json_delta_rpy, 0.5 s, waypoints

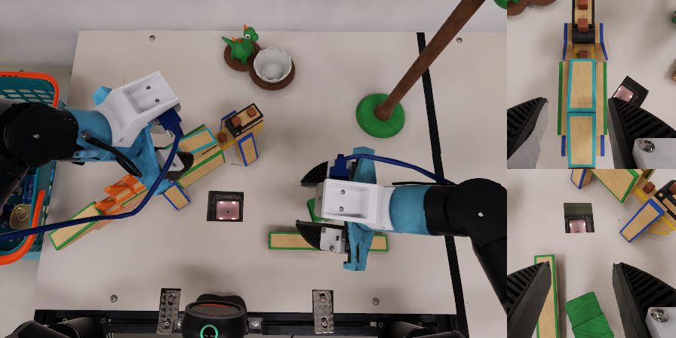R 220 -104 146, 17 63 -76, 99 -11 13, 52. L 307 105 175, 28 -40 -87, -82 -57 -1, 51. Camera 117 -22 690, 28 1 -96, 1 -100 0

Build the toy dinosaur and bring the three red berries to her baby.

{"right": {"position": {"x": 14.6, "y": -62.1, "z": -73.3}, "rotation": {"roll": -24.2, "pitch": 9.8, "yaw": 18.8}, "grip": 0.55}, "left": {"rotation": {"roll": 0.1, "pitch": 0.0, "yaw": 0.0}, "grip": 0.55}}
